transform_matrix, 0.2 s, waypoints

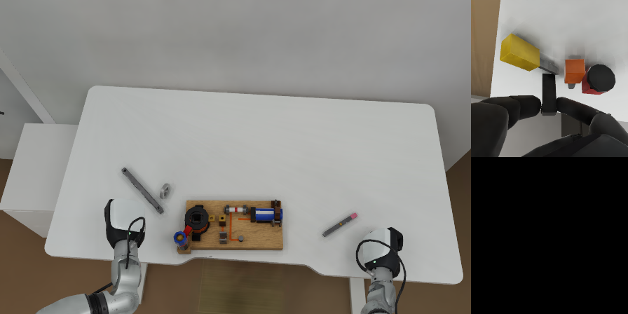R 286 -463 47, 23 -66 -72, 93 36 -3, 15, tips -11 96 188, -10 127 191, -17 98 120, -37 101 116, -58 103 121. L 332 249 164, 34 37 -86, 94 -18 29, 0, tips -6 97 190, -6 112 193, 5 92 124, 26 97 121, 46 101 126. Camera -3 -30 1193, 45 0 -89, 0 -100 0
right matrix: -0.277 0.934 0.225 0.286 0.663 0.356 -0.659 -0.463 -0.695 -0.033 -0.718 0.047; gripper: 0.015; thumb: -0.011 0.096 0.188; index: -0.010 0.127 0.191; middle: -0.017 0.098 0.120; ring: -0.037 0.101 0.116; little: -0.058 0.103 0.121
left matrix: 0.047 0.940 0.337 0.332 0.909 -0.180 0.375 0.249 0.413 0.289 -0.864 0.164; gripper: 0.000; thumb: -0.006 0.097 0.190; index: -0.006 0.112 0.193; middle: 0.005 0.092 0.124; ring: 0.026 0.097 0.121; little: 0.046 0.101 0.126

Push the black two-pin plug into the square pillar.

right matrix: -0.273 0.935 0.226 0.286 0.661 0.353 -0.662 -0.463 -0.699 -0.031 -0.714 0.062; gripper: 0.000
left matrix: 0.047 0.940 0.337 0.333 0.909 -0.180 0.376 0.249 0.414 0.289 -0.863 0.164
